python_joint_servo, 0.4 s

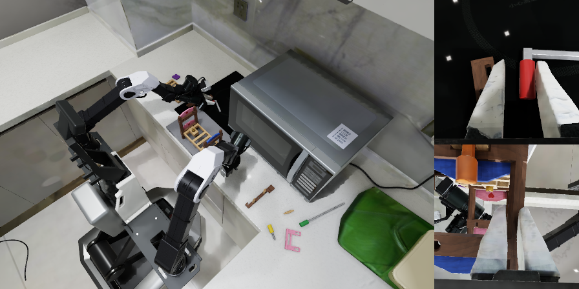R joints 15 124 -75 23 49 114, 352 -99 108, 1 78 -62, -100 0 -1, 14. L joints -17 154 -96 -23 -6 2, 594 147 12, 77 -31 -56, -40 -92 -3, 28. Camera 37 -514 989, 35 39 -85, 74 -67 0
right.servo_j([0.265, 2.165, -1.316, 0.406, 0.856, 1.990])
right.gripper.move(0.014)
left.servo_j([-0.304, 2.687, -1.678, -0.404, -0.105, 0.029])
left.gripper.move(0.028)

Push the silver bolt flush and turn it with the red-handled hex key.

right.gripper.move(0.000)
left.servo_j([-0.305, 2.687, -1.692, -0.382, -0.105, 0.028])
left.gripper.move(0.000)
